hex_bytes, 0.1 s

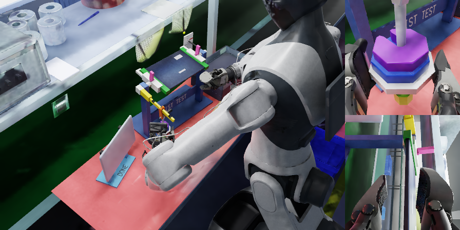R 126 857 1077, -89 2 -45, -3 -100 0, 34. L -39 982 935, 2 1 100, 100 2 -2, 68. Camera 1140, 0 69 72, 100 0 0

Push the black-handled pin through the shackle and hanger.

7D980B7B58127DB804B82801804803800800800911
